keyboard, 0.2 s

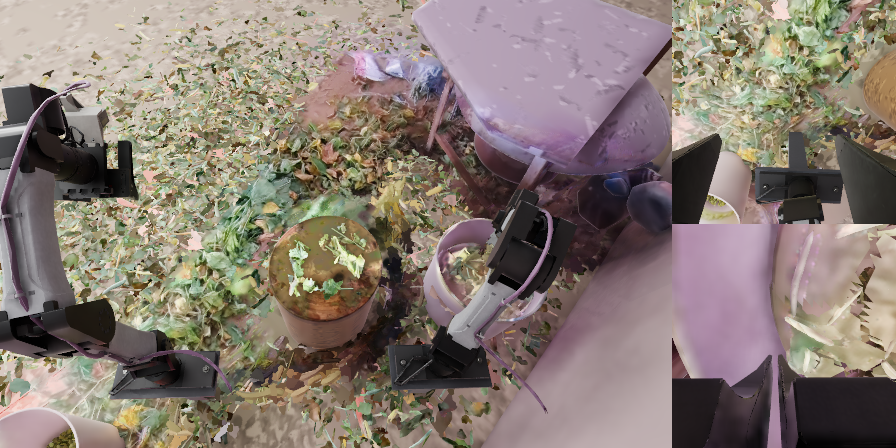R 486 946 496, 48 87 12, -71 47 -53, 4. L -422 617 422, -3 87 49, 100 1 6, 87. Camera 1218, 1 86 50, 100 -2 0

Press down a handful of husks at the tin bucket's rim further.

R> w1 x1
